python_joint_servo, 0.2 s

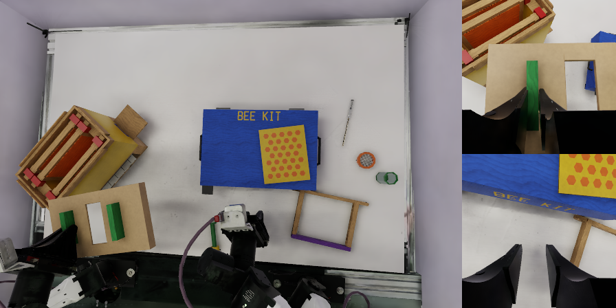R joints 61 66 44 -38 43 32, 210 -149 114, 77 -3 -64, 16 -96 24, 29. L joints -61 56 81 -78 -55 -58, 191 217 331, 88 11 -46, 21 -96 16, 12. Camera 327 -194 896, 5 13 -99, 4 -99 -13
right.servo_j([1.068, 1.153, 0.768, -0.669, 0.753, 0.557])
right.gripper.move(0.029)
left.servo_j([-1.061, 0.969, 1.413, -1.365, -0.952, -1.019])
left.gripper.move(0.012)

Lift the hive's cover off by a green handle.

right.servo_j([0.907, 1.053, 0.698, -0.736, 0.626, 0.593])
right.gripper.move(0.028)
left.servo_j([-1.225, 0.940, 1.356, -1.439, -0.979, -1.136])
left.gripper.move(0.000)
